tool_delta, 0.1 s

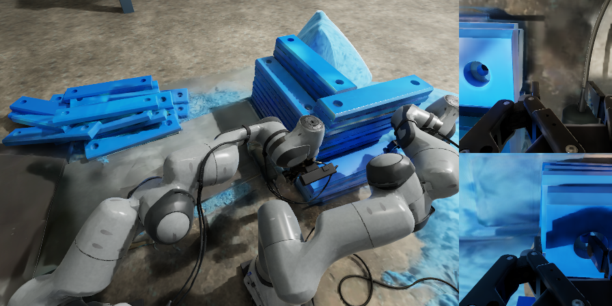R 776 828 689, 2 98 20, -93 9 -35, 52. L 277 802 499, 11 99 4, -92 11 -37, 51. Camera 944, 0 78 62, 100 0 0

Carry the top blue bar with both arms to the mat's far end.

R499499511500500500496 L500500500500500500501
